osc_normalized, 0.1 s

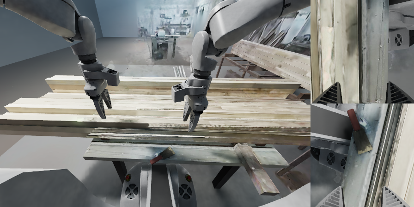R 145 -129 983, 1 1 -100, 98 18 1, 57. L 198 265 1016, 1 -1 -100, -100 4 -1, 66. Base. Camera -229 25 1377, 81 0 -59, 0 -100 0

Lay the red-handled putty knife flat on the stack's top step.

[-0.018, 0.039, 0.003, 0.001, 0.002, 0.010, 0.07, -0.024, 0.005, -0.012, -0.002, 0.015, 0.011, -0.14, 0.000, 0.000, 0.000]
